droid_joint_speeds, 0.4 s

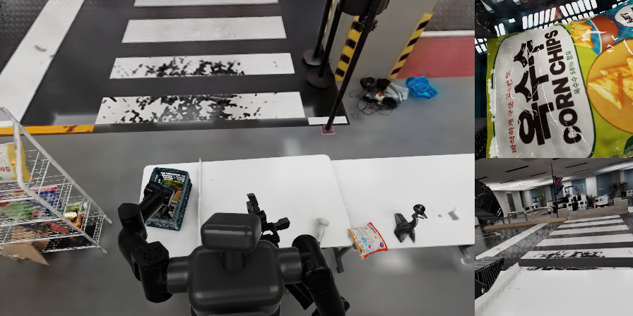R joints 24 -21 32 -126 -100 -26 -12, 405 -95 282, 94 21 -28, -30 8 -95, 46. L joints -58 36 -84 -57 65 65 13, 448 411 41, 9 35 -93, -46 -82 -35, 94. Camera -190 -1 1524, 56 -4 -83, -8 -100 -1

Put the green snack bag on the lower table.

[0.00, 0.00, 0.00, 0.00, 0.00, 0.00, 0.00, 0.51, -0.13, 0.08, -0.01, -0.19, -0.01, 0.12, -0.05, 0.00]
